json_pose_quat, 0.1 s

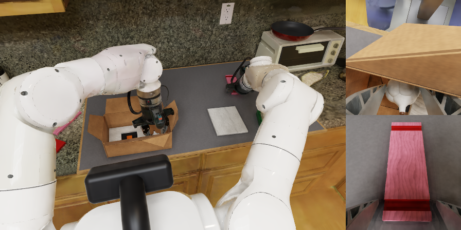R 657 -499 70, 63 -11 -77, -17 -99 0, 72. L 419 -74 115, -9 -3 -100, -26 97 -1, 40. Camera -118 -31 735, 71 -14 -69, -19 -98 0
{"right": {"position": [0.657, -0.499, 0.070], "rotation": [0.028, 0.937, -0.078, 0.338], "gripper": 0.072}, "left": {"position": [0.419, -0.074, 0.115], "rotation": [0.047, 0.130, -0.990, 0.010], "gripper": 0.040}}

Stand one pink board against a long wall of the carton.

{"left": {"position": [0.419, -0.072, 0.107], "rotation": [0.048, 0.129, -0.990, 0.007], "gripper": 0.000}}
